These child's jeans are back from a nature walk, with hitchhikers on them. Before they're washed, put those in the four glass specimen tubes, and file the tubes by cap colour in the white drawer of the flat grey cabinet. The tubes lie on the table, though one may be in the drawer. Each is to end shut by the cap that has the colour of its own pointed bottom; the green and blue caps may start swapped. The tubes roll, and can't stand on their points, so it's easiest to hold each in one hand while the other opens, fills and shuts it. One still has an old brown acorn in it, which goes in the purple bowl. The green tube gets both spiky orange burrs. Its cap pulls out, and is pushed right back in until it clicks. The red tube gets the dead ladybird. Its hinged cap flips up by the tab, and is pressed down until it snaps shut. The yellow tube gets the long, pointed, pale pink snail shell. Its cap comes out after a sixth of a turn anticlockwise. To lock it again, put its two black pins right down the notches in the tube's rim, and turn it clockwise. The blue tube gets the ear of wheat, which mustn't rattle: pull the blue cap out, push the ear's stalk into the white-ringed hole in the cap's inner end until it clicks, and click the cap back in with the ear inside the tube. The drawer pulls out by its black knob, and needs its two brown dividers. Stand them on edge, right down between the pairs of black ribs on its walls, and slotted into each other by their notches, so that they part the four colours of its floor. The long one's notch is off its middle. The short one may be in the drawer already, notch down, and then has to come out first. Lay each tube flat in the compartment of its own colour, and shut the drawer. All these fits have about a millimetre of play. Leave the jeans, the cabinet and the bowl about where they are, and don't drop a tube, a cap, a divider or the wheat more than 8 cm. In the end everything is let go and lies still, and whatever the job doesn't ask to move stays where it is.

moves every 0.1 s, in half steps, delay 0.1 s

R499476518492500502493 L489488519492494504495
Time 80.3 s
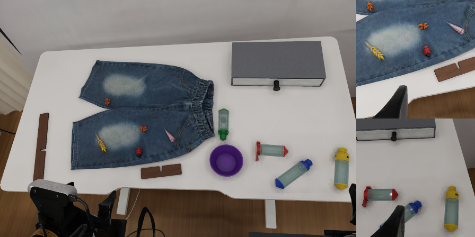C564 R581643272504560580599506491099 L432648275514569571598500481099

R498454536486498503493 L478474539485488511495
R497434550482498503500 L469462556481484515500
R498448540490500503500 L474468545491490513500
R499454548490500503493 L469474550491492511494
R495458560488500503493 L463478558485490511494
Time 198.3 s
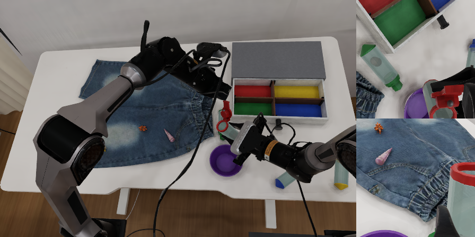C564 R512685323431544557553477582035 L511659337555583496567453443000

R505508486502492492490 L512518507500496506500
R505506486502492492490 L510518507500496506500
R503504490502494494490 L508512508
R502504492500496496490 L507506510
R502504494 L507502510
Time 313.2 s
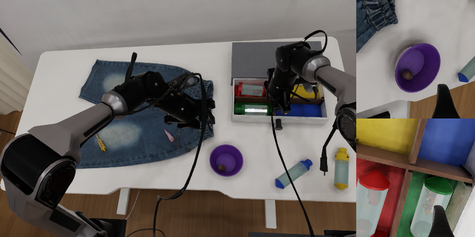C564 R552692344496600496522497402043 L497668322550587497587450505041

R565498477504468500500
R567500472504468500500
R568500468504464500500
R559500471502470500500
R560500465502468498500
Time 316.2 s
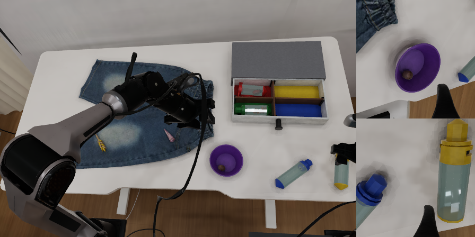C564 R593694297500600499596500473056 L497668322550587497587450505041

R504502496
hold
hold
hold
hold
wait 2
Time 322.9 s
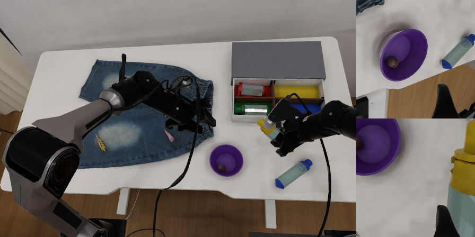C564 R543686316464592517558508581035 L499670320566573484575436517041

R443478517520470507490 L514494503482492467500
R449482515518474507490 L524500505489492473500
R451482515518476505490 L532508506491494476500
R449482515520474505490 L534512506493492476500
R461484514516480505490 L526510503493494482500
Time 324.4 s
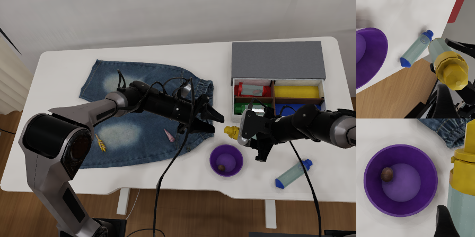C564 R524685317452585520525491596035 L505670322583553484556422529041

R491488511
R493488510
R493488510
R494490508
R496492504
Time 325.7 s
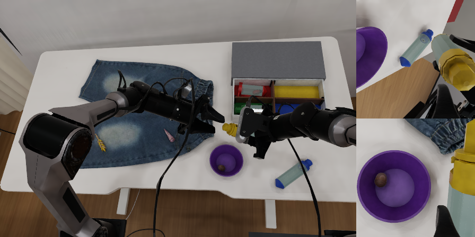C564 R523683319452585522525489596035 L507671321583553483555422529041

L522514501
L518514507
L516512509
L516510509
L517510511
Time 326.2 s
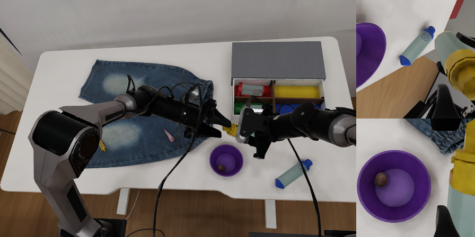C564 R523683319452585522525489596035 L510674319583553482556422530041

L515506511
L511504513
L507500514
L505500514
L503498514
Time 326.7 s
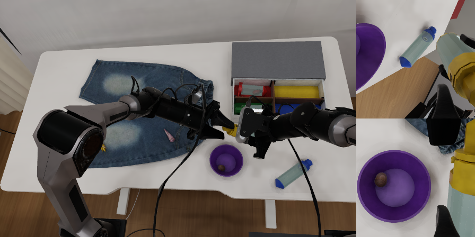C564 R523683319452585522525489596035 L512675319583553482556423530041

L503498514
L503500514
L503500512
L502500508
hold
hold
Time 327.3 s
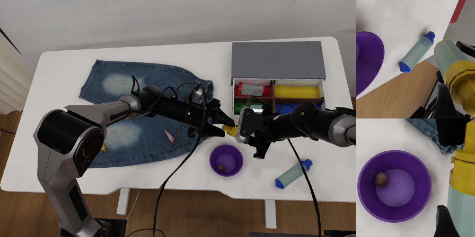C564 R523683319452585522525489596035 L512675321583554484556422529041

hold
hold
L500500500500500498460
L500500500500500498460
L500498500500500498474
L498498498498500500480
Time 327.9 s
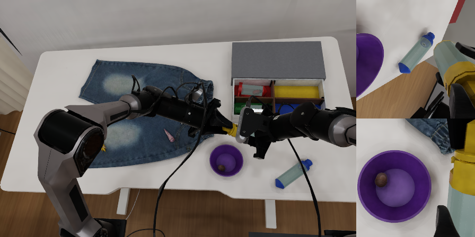C564 R523683319452585522525489596035 L512675321583553484555422529021

L498500498498500500480
L500498498498500500480
L500498498
L498500498
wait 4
L500500498466480506490
L500500500431460512490
L500500500405442517490
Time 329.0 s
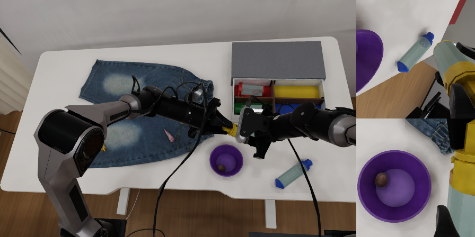C564 R523683319452585522525489596035 L512675321583553484554429545021

L500500500397438517490
L500500500397438519490
L500500500397438519490
L500500500431458514490
L500500500464478508490
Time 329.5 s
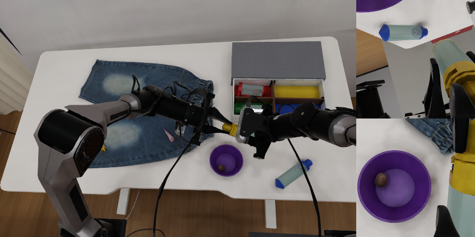C564 R523683319452585522525489596035 L512675321584552484527487595021

L500500502490494503490
hold
hold
L484490505
L468480506
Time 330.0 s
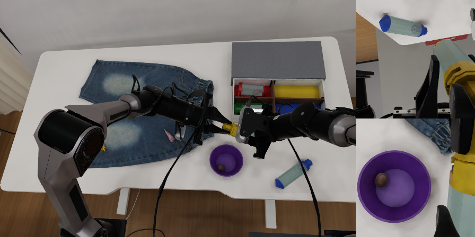C564 R523683319452585522525489596035 L511675321584552483525491596021

L456472508
L448466509
L464476506
L480488499
L494496492
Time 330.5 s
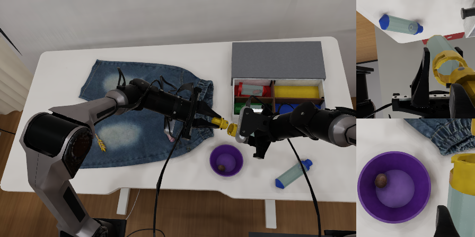C564 R523683319452585522525489596035 L505670324584552485524490597021

L498498492
L498498492
L498498492
L498498494
L498498496
hold
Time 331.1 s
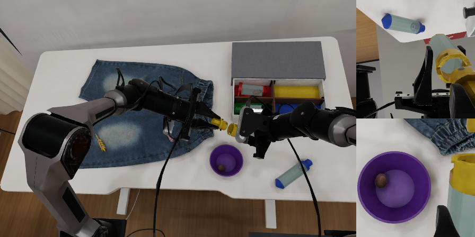C564 R523683319452585522525489596035 L504670323584552484525491596021

hold
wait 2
L479514481497504512490
L458526464495508524490
L449544449494510534490
L449554447494510540490
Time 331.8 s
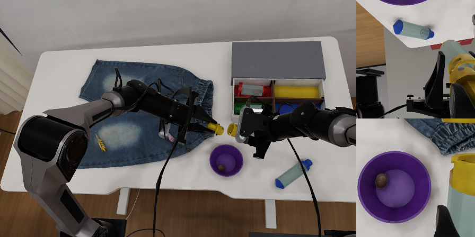C564 R523683319452585522525489596035 L499672317578559479529496595021

L464546462498506532490
L464548464500506532490
L458550462502508536490
L464542470502506530490
L458542470506506532490
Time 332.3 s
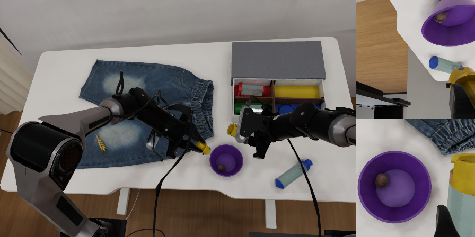C564 R523683319452585522525489596035 L491681308560575472536507593021

L450546471508508536490
L461538478508506530490
L453538480510506532490
L445540479514508535490
L457532486511506527490
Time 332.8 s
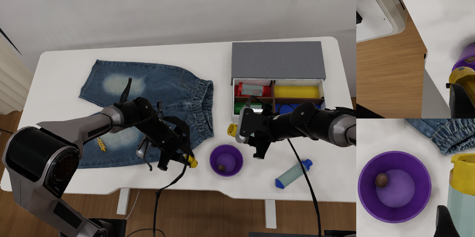C564 R523683319452585522525489596035 L480689300539588472539512591021

L451532489516508529490
L443532491518510531490
L433534491524512535490
L428532496528516537490
L432528504534518534490
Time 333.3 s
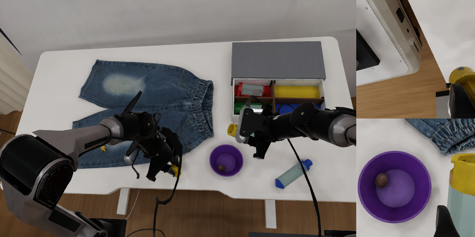C564 R523683319452585522525489596035 L467694296515597480544512589021

L436522509536520530490
L451532515533518522490
L467538518531518514490
L481538517524514509490
L495536514516510503490
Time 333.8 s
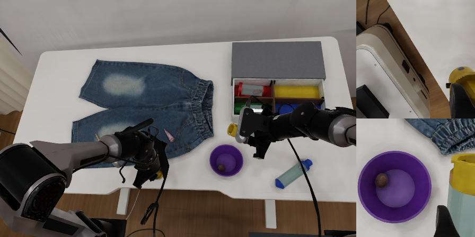C564 R523683319452585522525489596035 L456700297499600497553503585021

L503536510508506502490
L506532506506504498490
L508528506
L508526504
L508526504
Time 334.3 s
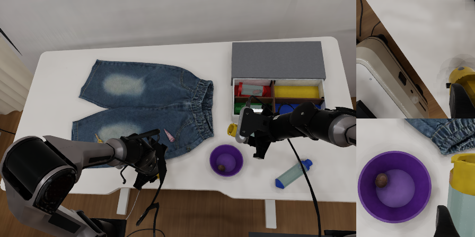C564 R523683319452585522525489596035 L456705297498600499554502584021

L506526504
L506522504
L506516504
L506512502
L506508502
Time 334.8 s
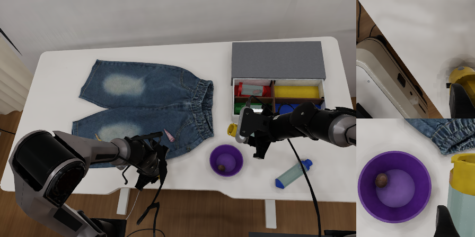C564 R523683319452585522525489596035 L456707298498600499554501584021

L504508502
L504508502
L506508502
L504506502
L504502502
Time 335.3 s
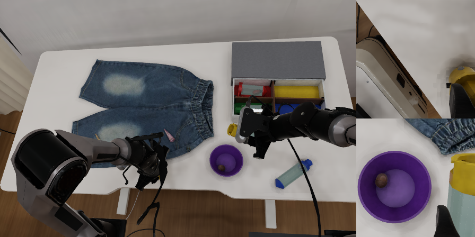C564 R523683319452585522525489596035 L456708298499600500554501584021

hold
hold
L502502500500502500520
L502502500500502500520
L502502500500500500515
hold
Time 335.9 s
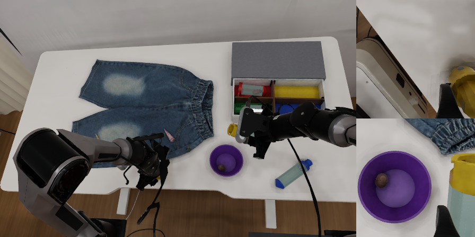C564 R523683319452585522525489596035 L457709298499600500555500584039

hold
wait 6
R506508508500508498490 L502468506500502500500
R513514515498518494490 L502438508
R517518519498524492490 L502426508
R519522525500526492490 L514442529498510500500
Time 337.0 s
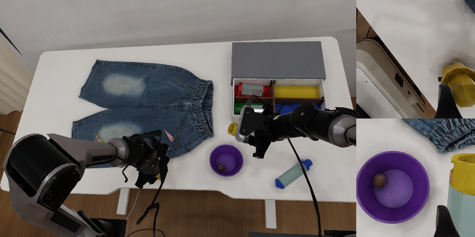C564 R524684320454586524532490594035 L457702299499600501555499583039

R520524529502526492490 L523462553498520500500
R518522529504526492490 L527474565498524500500
R516520533508524492490 L526480571498526500500
R514520539513522489490 L524482573496526502500
R514518541515518489490 L522484571496526500500
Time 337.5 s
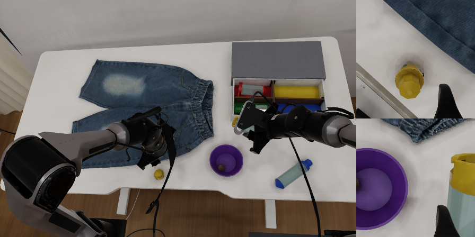C564 R528688327465587536547483587035 L464695314499600502570499572039

R515514549521516489490 L520484571496528500505
R515510555527514487490 L516484573496528500505
R513508555529512486490 L514484569496526500500
R511502561534518490490 L508490544496518500500
R511496565536522494490 L503494516494508500500
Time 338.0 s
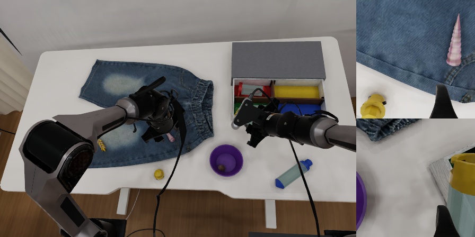C564 R530690335476582551552467578035 L467693328500600502581499559043

R501488562534526506490
R493482554531530514490
R482476547527528527490
R474474543528526531490
R466470538526522537490
